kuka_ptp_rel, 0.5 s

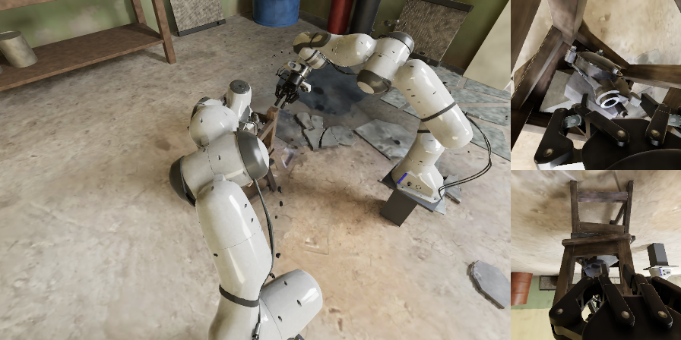R joints 40 49 -55 -94 87 85 -133, 651 -290 430, -6 79 -61, -100 -8 0, 34. L joints -13 42 -29 -87 37 145 70, 653 6 424, 37 -19 -91, 69 -60 41, 89. Camera -89 596 1214, 48 -47 -74, -69 -72 0

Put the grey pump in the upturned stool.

L: PTP_REL {A1 3.49, A2 -6.94, A3 -4.47, A4 -2.11, A5 -3.56, A6 -4.98, A7 2.24}
